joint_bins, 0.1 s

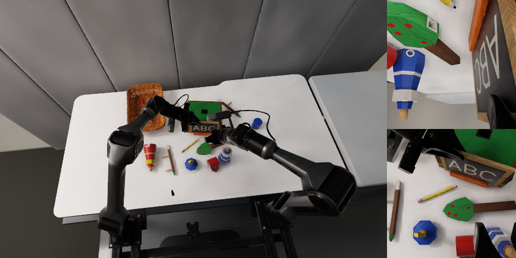R joints 40 82 -56 -14 42 37, 289 -96 215, 48 19 -85, 21 -97 -10, 28. L joints -20 132 -102 -55 63 -74, 408 -30 113, -11 -76 -64, 99 -15 0, 6. Camera -80 21 982, 47 -3 -88, -9 -100 -1

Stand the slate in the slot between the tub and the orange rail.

128 128 128 128 128 128 75 128 128 128 128 128 128 0
